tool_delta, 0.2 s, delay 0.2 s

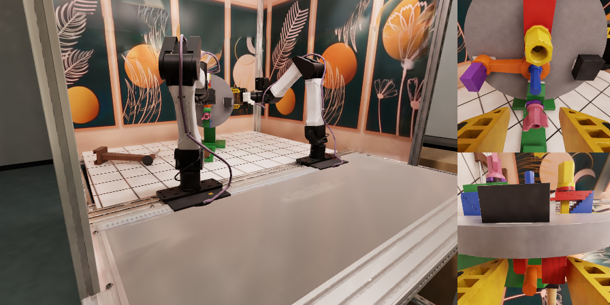R 3 72 1293, -97 3 -23, -3 -100 1, 55. L -107 66 1127, 2 26 97, 100 -2 -1, 47. Camera 328, 0 26 96, 100 0 0

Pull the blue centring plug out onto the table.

R490506455501499510501 L500500500500500500501
